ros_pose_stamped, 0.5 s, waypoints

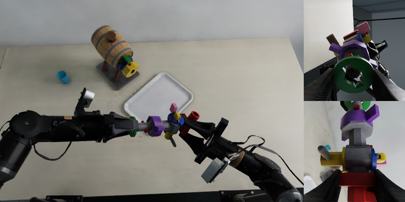R 194 -104 280, 52 85 3, 41 -28 87, 42. L 186 50 335, 14 -91 -40, -8 -41 91, 51. Camera 2 -4 857, 44 -1 -90, -3 -100 0
right_pose: {position: {x: 0.1941, y: -0.1035, z: 0.2798}, orientation: {x: 0.356, y: 0.598, z: 0.718, w: 0.012}}
right_gripper: {position: 0.0419}
left_pose: {position: {x: 0.1863, y: 0.0498, z: 0.3350}, orientation: {x: 0.836, y: 0.004, z: 0.079, w: 0.543}}
left_gripper: {position: 0.0508}

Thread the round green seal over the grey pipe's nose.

right_pose: {position: {x: 0.1940, y: -0.1035, z: 0.2797}, orientation: {x: 0.356, y: 0.598, z: 0.718, w: 0.012}}
right_gripper: {position: 0.0283}
left_pose: {position: {x: 0.1864, y: 0.0485, z: 0.3379}, orientation: {x: 0.834, y: 0.002, z: 0.081, w: 0.545}}
left_gripper: {position: 0.0382}
